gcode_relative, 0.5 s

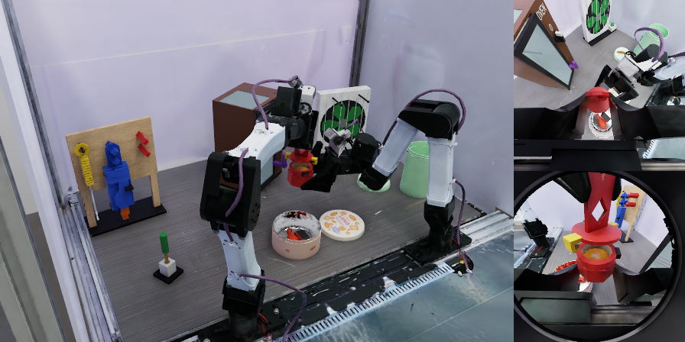R 272 -15 166, 15 98 12, 99 -16 6, 67. L 273 -12 289, 56 -73 -39, -79 -62 1, 38. Camera -624 606 853, 75 -40 -52, -47 -88 0

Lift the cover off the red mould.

T1 G91 G1 X-0.7 Y0.5 Z-0.3 A0.0 B0.0 C0.0 S25.8
T2 G91 G1 X0.5 Y-0.5 Z1.6 A-0.2 B-0.1 C0.0 S0.0
